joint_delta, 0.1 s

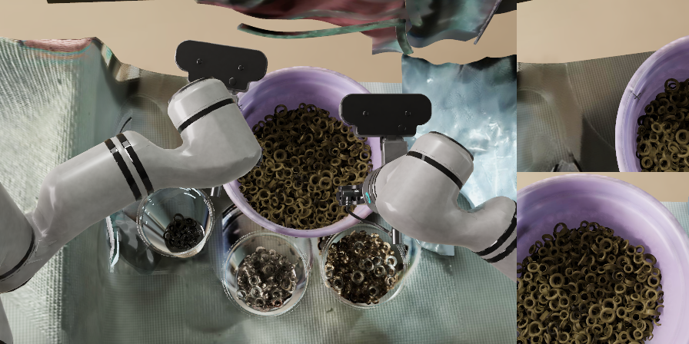R joints 44 105 -114 -93 -143 -97 232, 356 -143 151, 22 1 -98, -1 -100 -2, 31. L joints -76 -104 130 61 122 78 -232, 417 39 171, 24 -2 -97, -20 -98 -3, 15. Camera 113 12 1063, 30 -1 -95, -4 -100 0

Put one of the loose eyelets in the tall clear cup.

R572528501669490593432502 L565566488592438561537492
